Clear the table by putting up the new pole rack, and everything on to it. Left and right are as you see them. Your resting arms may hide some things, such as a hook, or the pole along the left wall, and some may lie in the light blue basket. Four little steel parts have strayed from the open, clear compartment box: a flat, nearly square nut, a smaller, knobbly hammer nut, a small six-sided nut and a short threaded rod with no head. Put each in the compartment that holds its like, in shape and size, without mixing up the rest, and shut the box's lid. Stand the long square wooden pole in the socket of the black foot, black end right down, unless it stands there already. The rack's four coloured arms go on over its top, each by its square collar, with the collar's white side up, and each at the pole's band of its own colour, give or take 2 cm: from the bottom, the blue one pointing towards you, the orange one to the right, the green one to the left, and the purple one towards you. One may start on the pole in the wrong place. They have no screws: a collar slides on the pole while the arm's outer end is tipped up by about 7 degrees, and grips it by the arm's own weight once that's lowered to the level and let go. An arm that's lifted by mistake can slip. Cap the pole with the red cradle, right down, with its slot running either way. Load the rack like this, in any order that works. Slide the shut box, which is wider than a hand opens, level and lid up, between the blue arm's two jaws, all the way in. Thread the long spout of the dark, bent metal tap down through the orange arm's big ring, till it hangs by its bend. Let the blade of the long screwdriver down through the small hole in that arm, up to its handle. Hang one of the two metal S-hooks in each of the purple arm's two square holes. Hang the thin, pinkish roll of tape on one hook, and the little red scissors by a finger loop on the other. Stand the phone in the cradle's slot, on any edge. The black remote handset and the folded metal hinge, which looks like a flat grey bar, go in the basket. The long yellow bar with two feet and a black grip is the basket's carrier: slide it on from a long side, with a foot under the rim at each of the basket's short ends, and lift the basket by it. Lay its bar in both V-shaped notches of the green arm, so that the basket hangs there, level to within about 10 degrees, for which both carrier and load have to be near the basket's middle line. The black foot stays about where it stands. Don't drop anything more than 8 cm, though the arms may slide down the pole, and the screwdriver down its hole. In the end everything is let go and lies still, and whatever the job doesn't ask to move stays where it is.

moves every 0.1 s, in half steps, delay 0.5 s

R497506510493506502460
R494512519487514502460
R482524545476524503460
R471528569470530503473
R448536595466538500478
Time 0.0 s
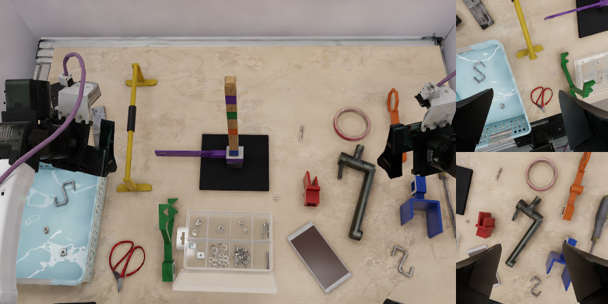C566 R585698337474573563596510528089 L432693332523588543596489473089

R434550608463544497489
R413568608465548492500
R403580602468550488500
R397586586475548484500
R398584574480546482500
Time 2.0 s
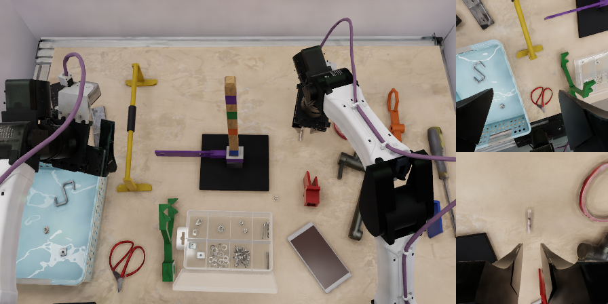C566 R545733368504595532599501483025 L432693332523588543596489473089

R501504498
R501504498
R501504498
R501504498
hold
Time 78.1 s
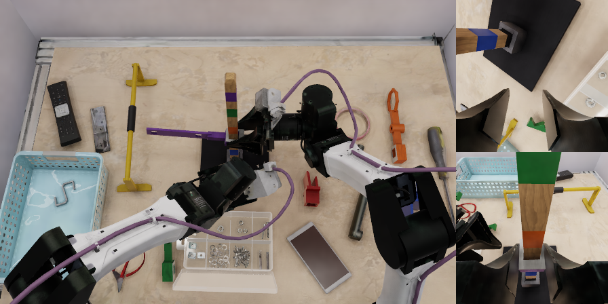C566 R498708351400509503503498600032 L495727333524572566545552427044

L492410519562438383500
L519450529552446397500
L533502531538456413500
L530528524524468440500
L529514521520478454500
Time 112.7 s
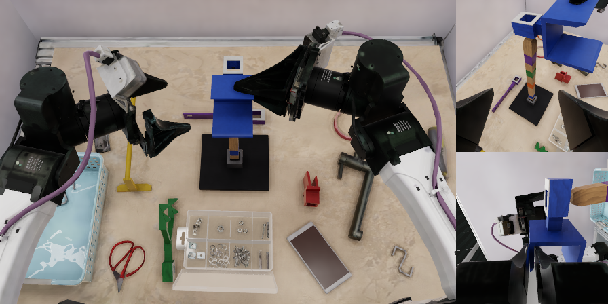C566 R503638338406506535501599484006 L477651339585518549550502413088

R499498498
R495502496502500499495
R491504495
R489508495
R489508495
R492508498
R496510501
R498510501
R498510501
R498512501
R498512501
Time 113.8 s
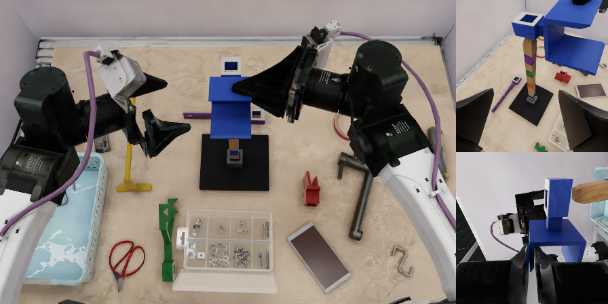C566 R502637337406506534501599485006 L477651339585518549550502413088

R498510501
R498506501
hold
hold
hold
R498508501501500498495
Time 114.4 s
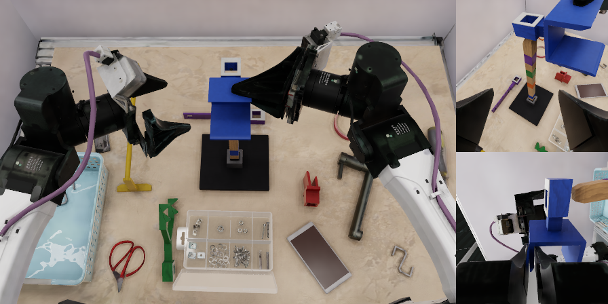C566 R502638337406507535501599484006 L477651339585518549550502413088

R496514501
R498522501503500497495
R498524501
R499522502
R502518501
R502518499
R502522499
R502526501
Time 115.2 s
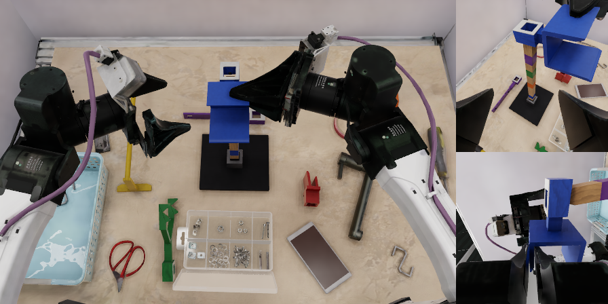C566 R502642337407509535503599484006 L477651339585518549550502413088

R503528503
R503532503
R504536501
R504544501
R504546501
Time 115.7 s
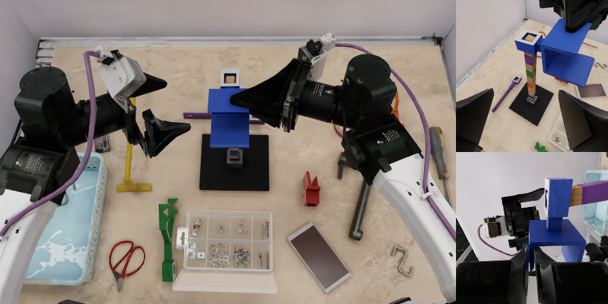C566 R502647337407508535503599485006 L477651339585518549550502413088

R503546503
R503544503
R503544503
R505546504503500503495
R505550506
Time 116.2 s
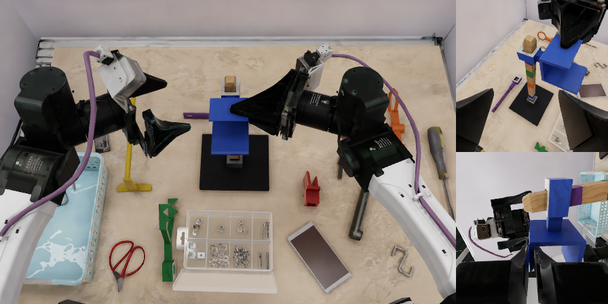C566 R502655337407509535504599485006 L477651339585518549550502413088

R503550505
R502550507
R502552509
R501560511
R498566512
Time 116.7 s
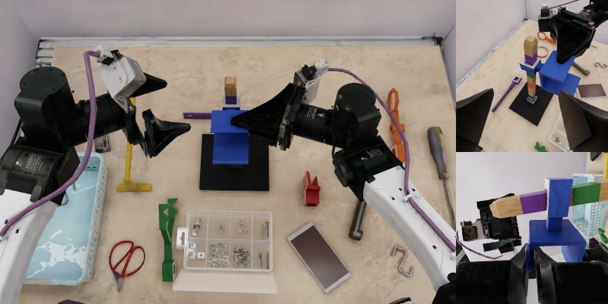C566 R502665337407508536503599486006 L477651339585518549550502413088

R498572514494498500495
R500570515493498502495
R500568513
R501568511
R502568509493498502495
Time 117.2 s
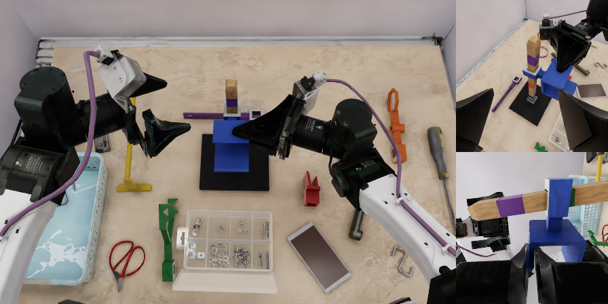C566 R502672336407506536502599489006 L477651339585518549550502413088

R502572509492498500495
R502572509488498498495
R502570509486498498495
R502556507486498498495
R502542507488498498495
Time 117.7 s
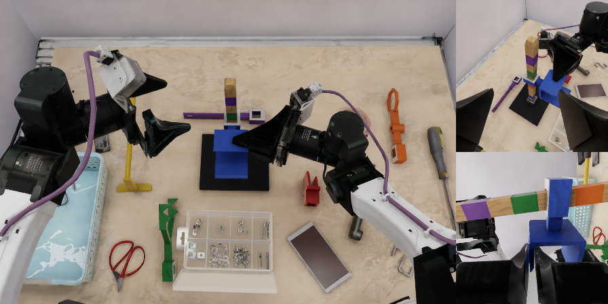C566 R502682336407505536501600490006 L477651339585518549550502413088

R503530505490498499495
R503524505490498499495
R503524505490498499495
R502524507490498499495
R503524505490498499495
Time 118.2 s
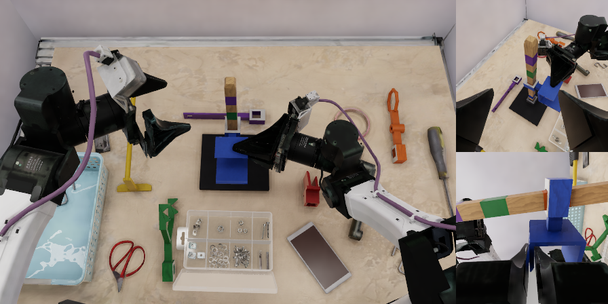C566 R502690337407506536502599489006 L477651339585518549550502413088

R501518504490500499495
R500508500
hold
hold
hold
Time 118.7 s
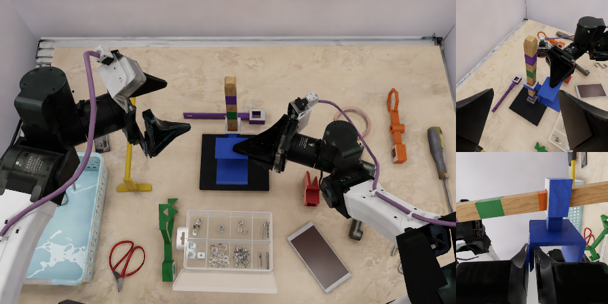C566 R503692337407507535502599487006 L477651339585518549550502413088

R500506500502500501495
R502512501
R502522501504500501495
R501530502
R501538502
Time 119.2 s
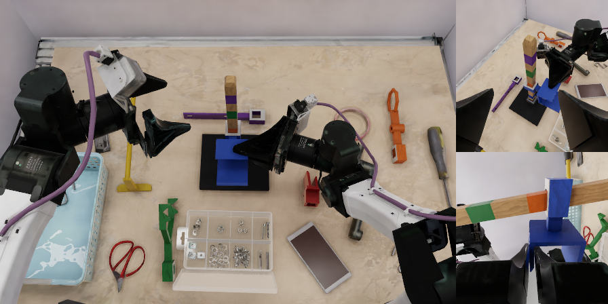C566 R503693337407508535502599484006 L477651339585518549550502413088

R501536502
R501534502508500502495
R501530504508500502495
R501530504510500503495
R501530504508500502495
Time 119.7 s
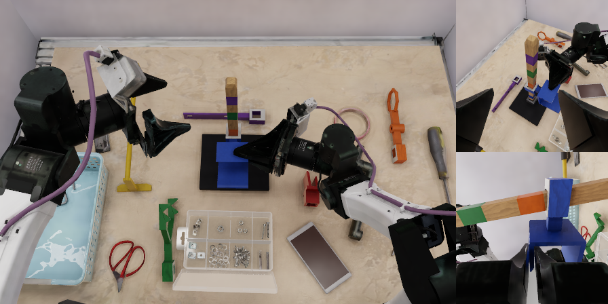C566 R503698337407508535502599483006 L477651339585518549550502413088

R499530502508500502495
R499530502508500502495
R500528500506500502495
R500526500
R500514500
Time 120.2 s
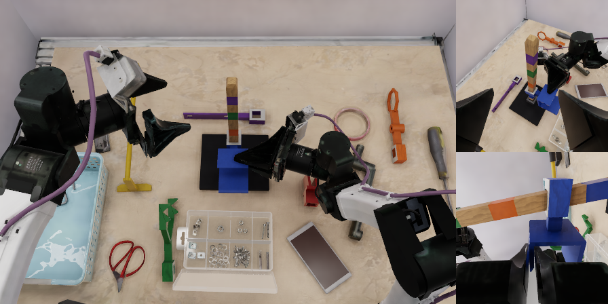C566 R503706337407508535502599484006 L477651339585518549550502413088

R499504502506500500495
hold
R499496502
R499496502
R499496502
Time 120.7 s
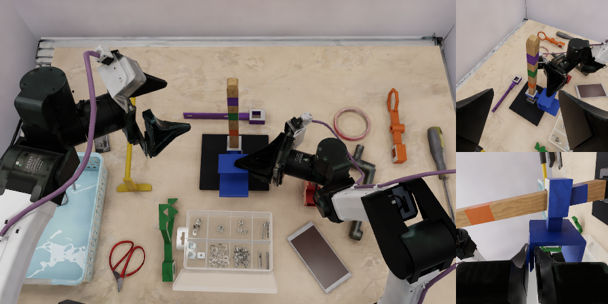C566 R503712337407508535502599484006 L477651339585518549550502413088

R499496502
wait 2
R499496502
R499496502
R499496502
R499496502
R498494499508502502495
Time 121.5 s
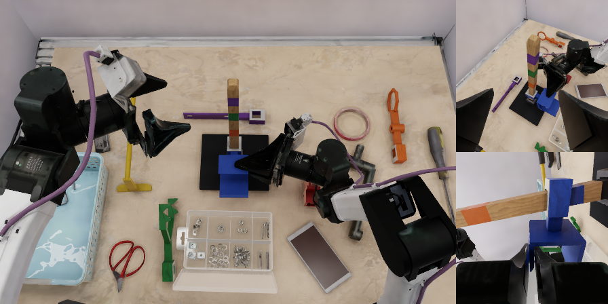C566 R503712337407508535503599485006 L477651339585518549550502413088

R498494499511502503495
R499498498516502503495
R497506495516502501495
R498512493515502500495
R498512491515500500495
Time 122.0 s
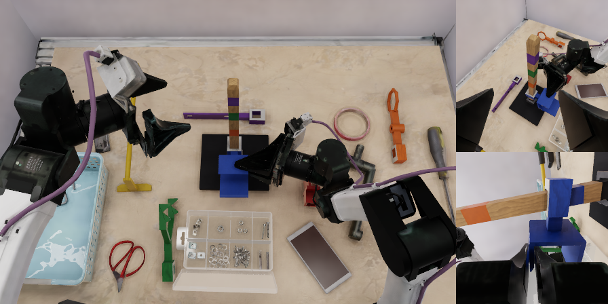C566 R503712337407508535503599486006 L477651339585518549550502413088

R498516493513502500495
R498518493509502498495
R497516495
R501514498
R498512499
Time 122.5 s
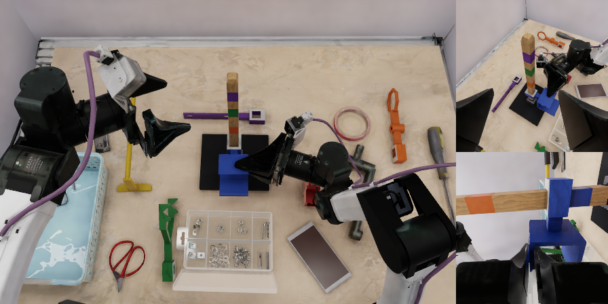C566 R503712337406503535501600495006 L477651339585518549550502413088

R500512500
R500512500
R498512499
R499512502
R499510502
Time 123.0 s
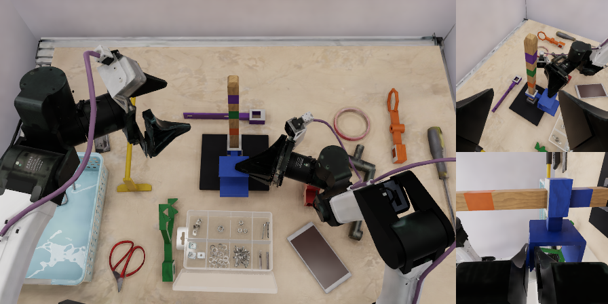C566 R504712336406501535501600499006 L477651339585518549550502413088

R499510504
R499510504
R499510504
R499510504
R501510504
R501510504
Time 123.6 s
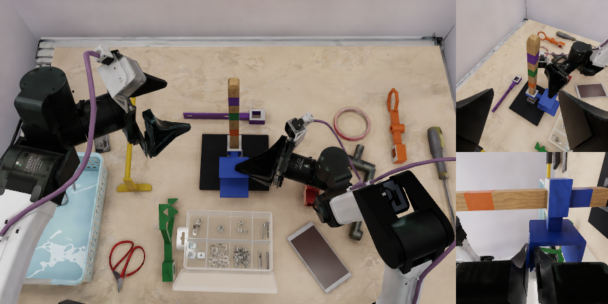C566 R504713336406501535501600500006 L477651339585518549550502413088

R501510502
R501508502
R501508502
R501508504492502500495
R500508506486502498495
R500504506484502499495
R500500506480502498495
R500496508475500499495
R500494508473500498495
R502488507473500498495
R501470504482498503495
R500450500491496508495
R499436496497494510495
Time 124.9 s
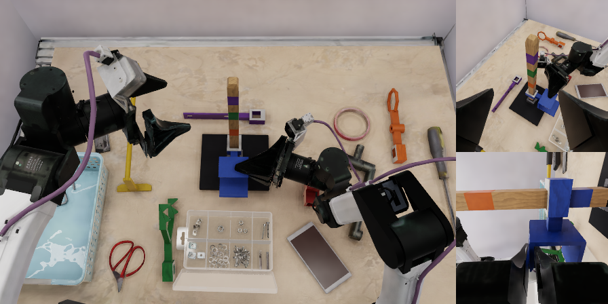C566 R503712336407501536501600499006 L477651339585518549550502413088

R500434494497494510495
R500430494498492508495
R500430494498492508495
R500428494500490508495
R500430494501490511495
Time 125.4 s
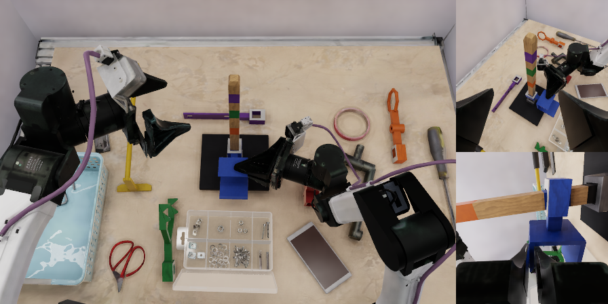C566 R503716337408509538505599487006 L477651339585518549550502413088

R498430493505490512495
R500438492509490513495
R500446492511490514495
R500454492511490514495
R500464492511490514495
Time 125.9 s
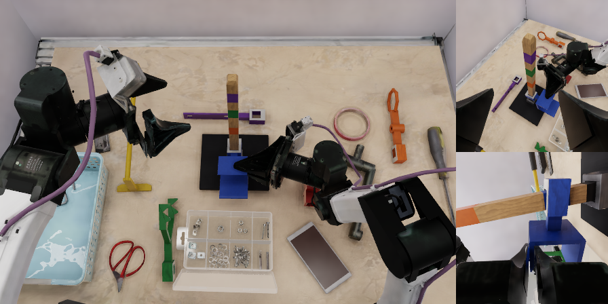C566 R503716338408513538506598482006 L477651339585518549550502413088

R500472492511490512495
R500482492509490511495
R500480492507492511495
R500480492505492510495
R500478492504492507495
R500478492502492507495
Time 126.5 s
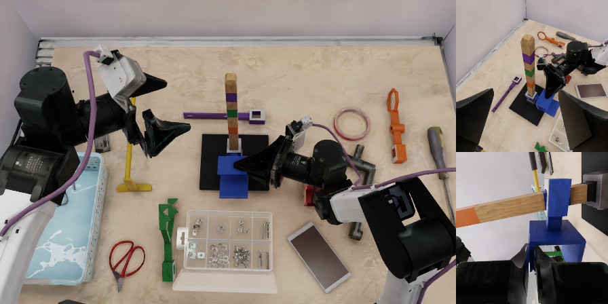C566 R503716338408512538506598483006 L477651339585518549550502413088

R498478491502492507495
R498478491502492507495
R500478494502492507495
R500478494502494507495
R500478494505494506495
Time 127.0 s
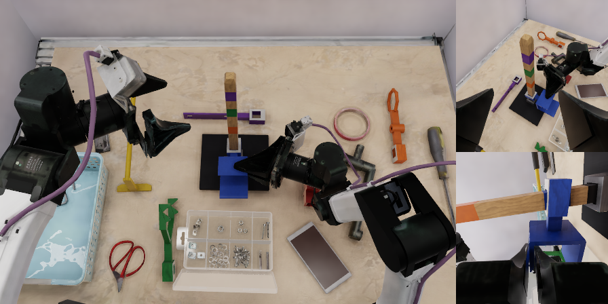C566 R503716338408509537504599485006 L477651339585518549550502413088

R498478493505494506495
R497478495507494504495
R497480495508496502495
R497482497508496502495
R497484497506498502495
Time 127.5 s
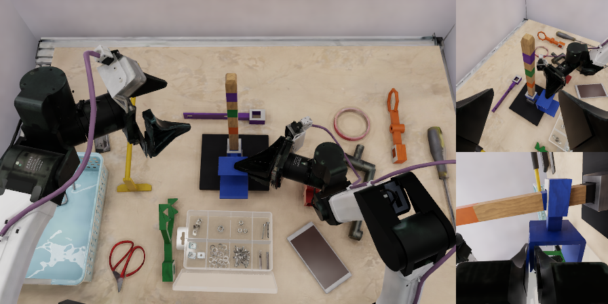C566 R503716338408510537503598483006 L477651339585518549550502413088

R496484499506498502495
R498486499506498502495
R498486499
R500488500
R498490499
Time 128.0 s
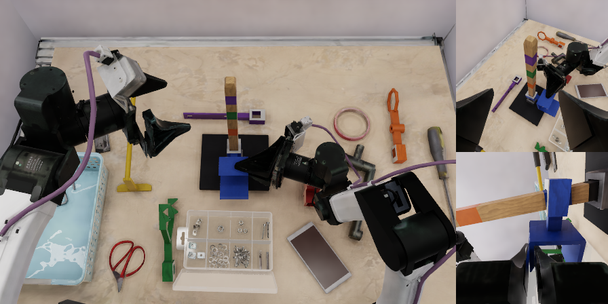C566 R503715337407508536502599483006 L477651339585518549550502413088

R499490502
R499490502
R501492502
R501492502
R499494502
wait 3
R499500502506502500495
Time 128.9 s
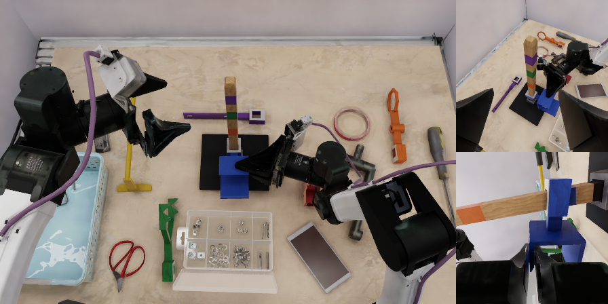C566 R504714337407507535502599485006 L477651339585518549550502413088

R500500500510502501495
R500502500515502500495
R501506498516502501495
R501512496516502501495
R499516496516502501495
R500526494513502498495
R502536494509504497495
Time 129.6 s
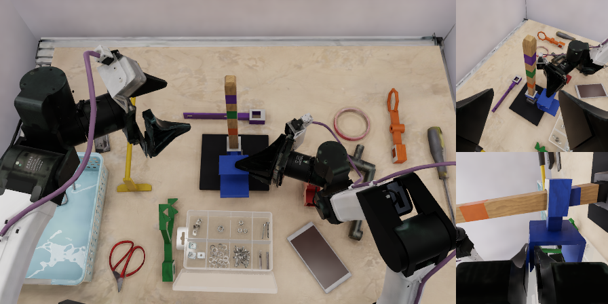C566 R503713337407506535501599488006 L477651339585518549550502413088

R501536496505504497495
R501536496503504497495
R501536498
R501534498501504496495
R501534498501504496495
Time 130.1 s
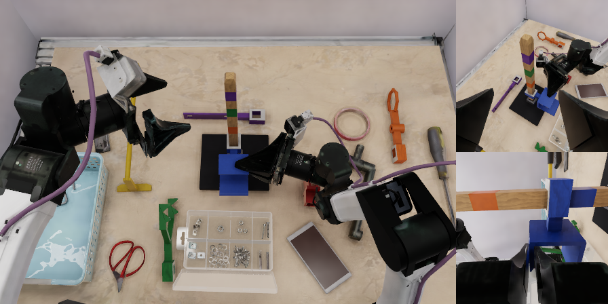C566 R503711337406501534500600497006 L477651339585518549550502413088

R501534498501504496495
R500534500499506496495
R499532502497506495495
R501530504493506494495
R500528506492504493495
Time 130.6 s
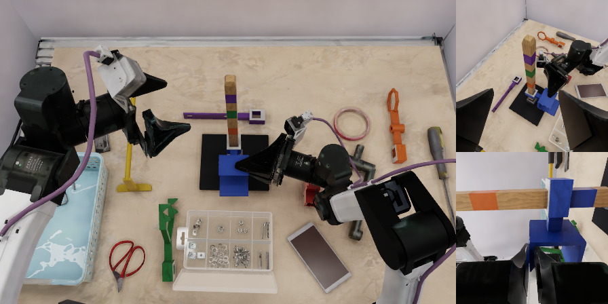C566 R503711336406500534500600499006 L477651339585518549550502413088

R502528507490504493495
R502526507489504495495
R502526507489504495495
R502526507489504495495
R502526507489504495495
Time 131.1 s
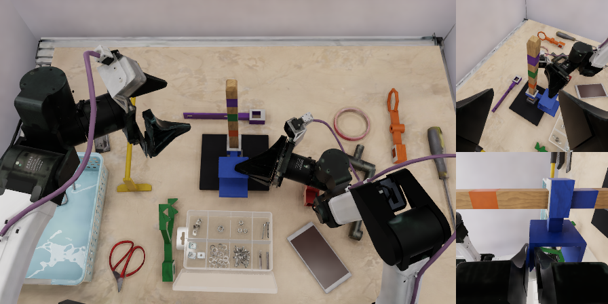C566 R503712335406498534499600503006 L477651339585518549550502413088

R502526507489504495495
R502526507489504495495
R502526507489504495495
R502526507489504495495
R502524507488504492495
R502524507488504492495
R501516504488504492495
R501508504490504493495
R501504502490504493495
R501500502490502493495
R501500502491502495495
R501500502491502495495
R501500502491502495495
R503500503490502497495
R503500503490502497495
R503500503490502497495
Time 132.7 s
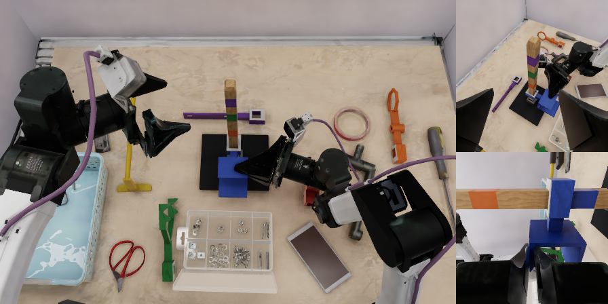C566 R503712335406499534500600503006 L477651339585518549550502413088

R501502502487502496495
R503502505482500497495
R503498505480500498495
R502494507481498501495
R500490506480496502495
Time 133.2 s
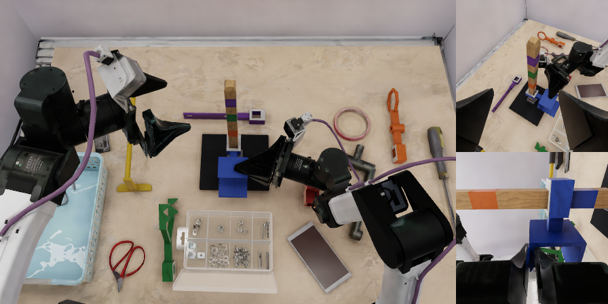C566 R503712335406500534500600503006 L477651339585518549550502413088

R501476504483494507495
R500468500487494509495
R501460498489494509495
R501454498491494510495
R501448496493494510495
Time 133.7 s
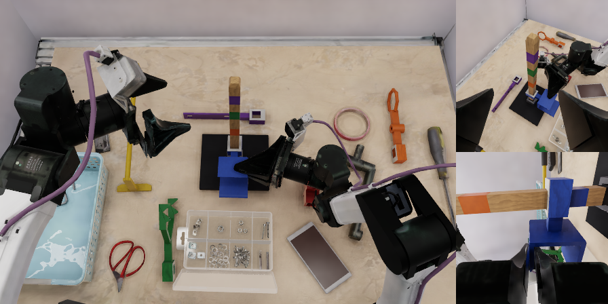C566 R503713336407505536504600496006 L477651339585518549550502413088

R501448496491494510495
R501448498491492510495
R501446498491492510495
R499446498493492510495
R501448496497492511495
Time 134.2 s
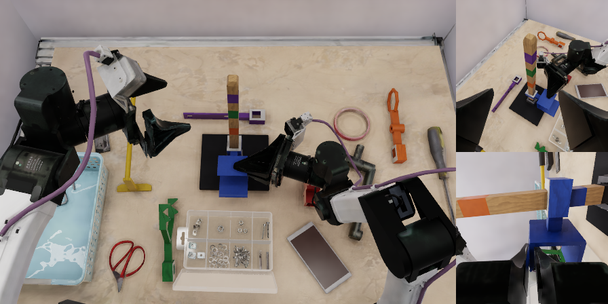C566 R503713337407508536506600492006 L477651339585518549550502413088

R501448498498492512495
R501456496502492513495
R501464498502492515495
R501472498504492516495
R501482496504492514495
